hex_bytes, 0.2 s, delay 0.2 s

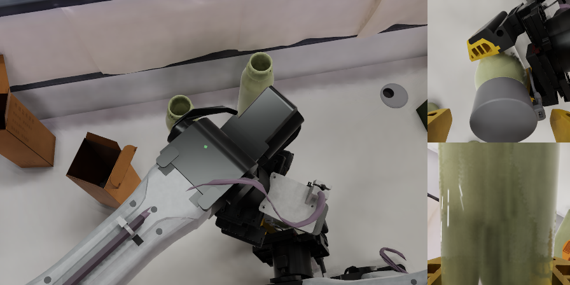R 120 687 136, 3 39 92, -87 46 -17, 56. L 80 600 127, 40 92 -3, -36 13 -92, 77. Camera 802, 0 94 34, 100 0 0

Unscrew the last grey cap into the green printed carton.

800800800800800800D6D8017FF7F980080080030D
